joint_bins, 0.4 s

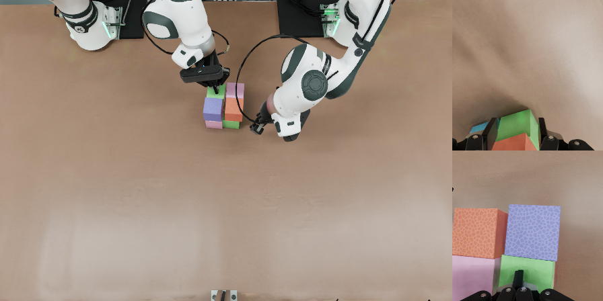R joints 57 13 0 -131 -13 162 71, 322 -14 131, 22 21 -95, -1 -98 -21, 0. L joints -25 22 -14 -121 -24 142 -79, 429 121 99, -16 -30 -94, 87 -50 1, 48. Camera 860 28 1034, -33 -1 -94, 0 100 -1

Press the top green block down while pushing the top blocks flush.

128 128 128 128 128 128 128 0 119 109 115 88 79 173 96 137
